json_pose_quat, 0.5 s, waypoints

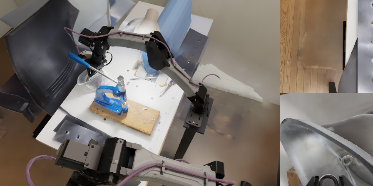R 544 -164 125, 29 34 -89, -10 -92 -38, 16. L 270 278 323, 49 2 -87, 3 -100 0, 90. Camera 53 369 977, 22 -51 -83, -92 -39 0
{"right": {"position": [0.544, -0.164, 0.125], "rotation": [0.186, -0.970, 0.079, -0.134], "gripper": 0.016}, "left": {"position": [0.270, 0.278, 0.323], "rotation": [0.005, -0.968, -0.013, -0.252], "gripper": 0.090}}

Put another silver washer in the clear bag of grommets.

{"right": {"position": [0.553, -0.163, 0.124], "rotation": [0.179, -0.969, 0.076, -0.154], "gripper": 0.011}}
